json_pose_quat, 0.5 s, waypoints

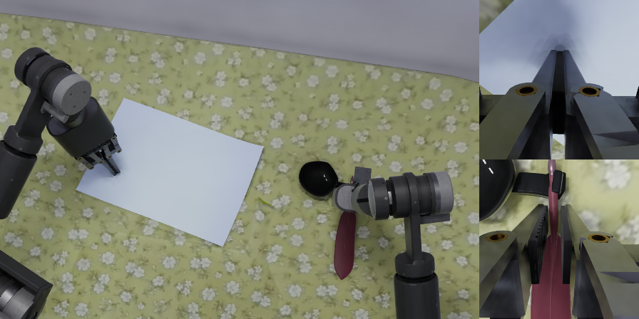R 536 -185 22, 34 1 -94, 3 -100 0, 10. L 524 258 20, -1 -18 -98, 66 -74 13, 0. Camera 69 -65 1197, 40 7 -91, 18 -98 0
{"right": {"position": [0.536, -0.185, 0.022], "rotation": [0.003, -0.985, -0.013, -0.175], "gripper": 0.010}, "left": {"position": [0.524, 0.258, 0.020], "rotation": [0.081, 0.932, 0.352, -0.035], "gripper": 0.000}}

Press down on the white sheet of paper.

{"right": {"position": [0.535, -0.183, 0.022], "rotation": [0.007, -0.985, -0.010, -0.172], "gripper": 0.000}, "left": {"position": [0.524, 0.258, 0.018], "rotation": [0.080, 0.931, 0.354, -0.034]}}
